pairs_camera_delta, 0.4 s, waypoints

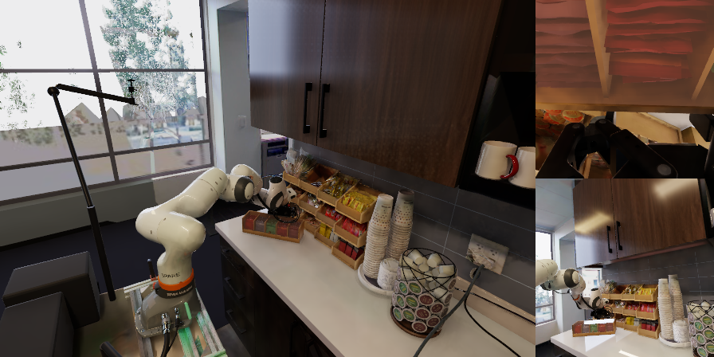R 117 240 1769, 22 69 69, -92 -8 38, 80. Camera 929, 0 -93 -36

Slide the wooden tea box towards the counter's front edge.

position x=-15 y=+15 z=-56 rotation rx=-2.7 ry=+6.9 rz=+7.6 grip=-1
